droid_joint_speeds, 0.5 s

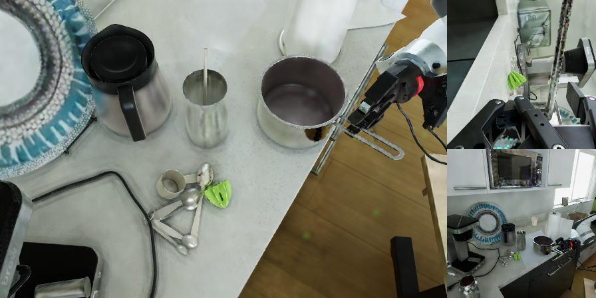R joints 54 -36 -114 -139 54 111 -47, 409 -206 94, 70 72 -5, 12 -5 99, 43. Camera 626 188 745, 3 -45 -89, -100 -7 0

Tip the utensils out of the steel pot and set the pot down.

[-0.26, 0.08, 0.04, 0.05, -0.15, -0.23, 0.08, 0.39]
